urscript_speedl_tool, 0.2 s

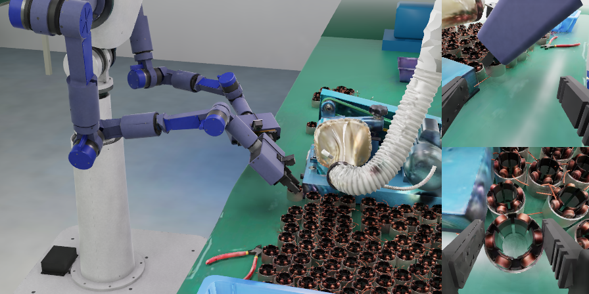R 197 777 1516, 70 71 -8, -12 0 -99, 39. L 120 730 1651, 25 20 -95, -97 0 -25, 59. Base. Camera 842, 0 40 92, 100 0 0

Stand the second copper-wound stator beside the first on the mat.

speedl(in_tool([0.006, -0.111, -0.164, 0.49, -0.03, -0.50]), a=5) # right
rq_move(255) # right
speedl(in_tool([0.000, 0.000, 0.000, 0.00, 0.00, 0.00]), a=5) # left
rq_move(68) # left
set_base([0.000, 0.000, 0.00])
